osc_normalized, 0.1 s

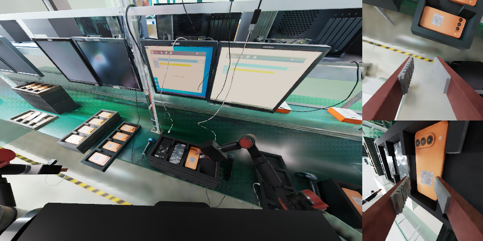R 444 -109 173, 19 62 -76, -24 -72 -65, 34. L 339 738 149, 35 1 -94, 3 -100 0, 30. Base. Head 0 41. Camera 108 -3 789, 73 2 -68, 3 -100 -1

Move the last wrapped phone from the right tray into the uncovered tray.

[0.001, -0.003, 0.039, 0.000, 0.000, 0.000, -0.01, 0.000, 0.000, 0.000, 0.000, 0.000, 0.000, 0.14, 0.000, 0.000, 0.000, 0.000, 0.000]
